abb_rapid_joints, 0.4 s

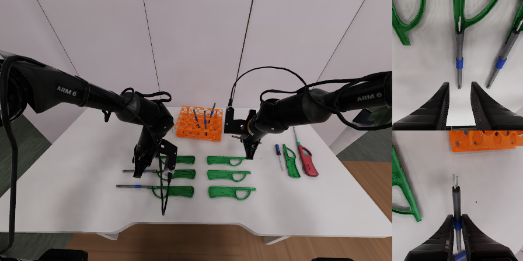R joints 27 105 -56 -46 25 -12, 381 -173 86, 49 -6 -87, 86 -15 49, 9. L joints -36 117 -67 24 63 39, 284 192 57, -1 44 -90, -100 -1 1, 23. Camera 22 2 479, 71 1 -70, 2 -100 1
T_ROB_R: MoveAbsJ [26.9,105.3,-55.8,-45.9,25.3,-11.8], vmax, fine, tool0;
T_ROB_R: g_MoveTo 9.3;
T_ROB_L: MoveAbsJ [-36.2,116.8,-67.5,24.2,62.7,39.2], vmax, fine, tool0;
T_ROB_L: g_MoveTo 22.7;

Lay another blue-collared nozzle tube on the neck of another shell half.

T_ROB_R: MoveAbsJ [33.3,104.6,-49.0,-27.6,47.7,-30.5], vmax, fine, tool0;
T_ROB_R: g_MoveTo 0.1;
T_ROB_L: g_MoveTo 24.1;
